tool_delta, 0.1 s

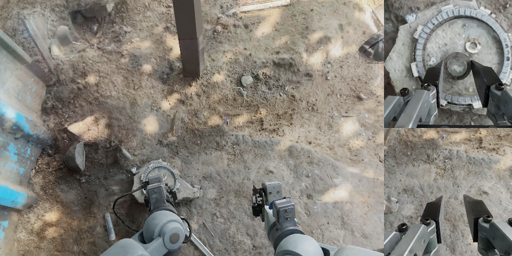R 185 1040 152, -11 78 61, 98 0 18, 24. L -101 1162 173, -13 87 49, 97 0 26, 31. Camera 1222, 0 96 30, 100 0 0

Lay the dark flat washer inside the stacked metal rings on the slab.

R500500500500500500501 L500499500500500500512
